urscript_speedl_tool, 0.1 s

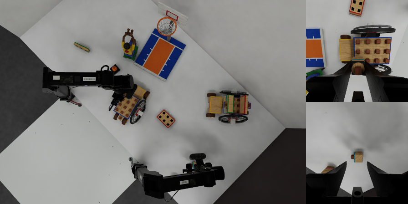R 241 1166 -236, 0 100 -1, 100 0 5, 59. L -143 1083 161, 22 97 -14, -50 -2 -87, 31. Camera 1233, 0 99 11, 100 0 0

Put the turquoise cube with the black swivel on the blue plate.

speedl(in_tool([0.000, 0.000, 0.000, 0.00, 0.00, 0.00]), a=5) # right
rq_move(84) # right
speedl(in_tool([-0.003, 0.002, 0.005, 0.00, 0.00, 0.00]), a=5) # left
rq_move(255) # left
